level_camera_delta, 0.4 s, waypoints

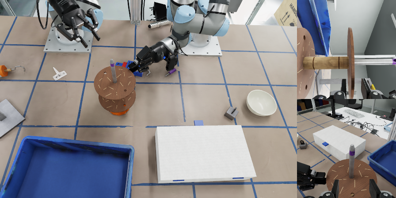R -169 489 508, 61 50 -61, -71 0 -71, 50. L -31 619 500, -75 -2 -66, 1 -100 2, 26. Camera 813, 5 86 50, 100 -6 0

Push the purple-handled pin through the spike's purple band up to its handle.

R500500500500500500499 L518485515473508450519
